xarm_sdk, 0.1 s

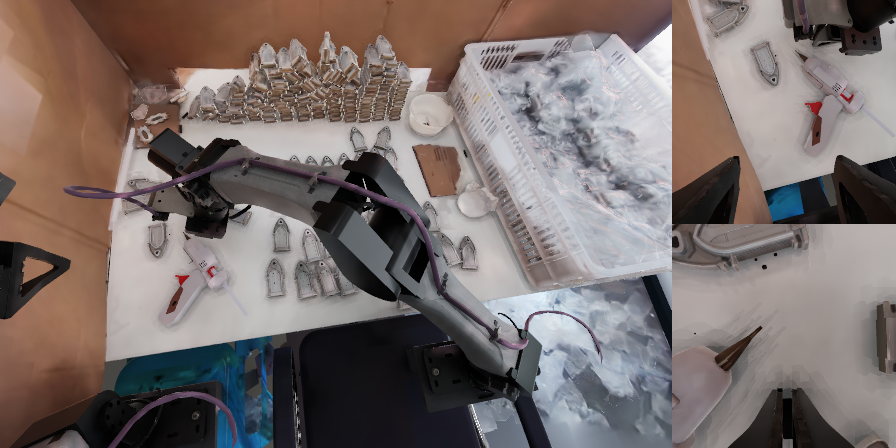R 330 206 16, 3 44 -90, 99 -13 -3, 5. L 197 300 243, 40 -10 -91, -25 -97 0, 50. Camera 72 -1 548, 40 -12 -91, -15 -99 6
right.set_servo_cartesian([330.1, 206.3, 15.6, -178.0, -26.4, 81.5])
right.set_gripper_position(44)
left.set_servo_cartesian([197.3, 299.7, 242.8, -179.9, -24.6, -14.4])
left.set_gripper_position(476)

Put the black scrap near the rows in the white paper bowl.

right.set_servo_cartesian([335.2, 205.7, 47.8, -179.4, -28.2, 82.2])
right.set_gripper_position(0)
left.set_servo_cartesian([197.5, 299.6, 242.8, -179.9, -24.6, -14.4])
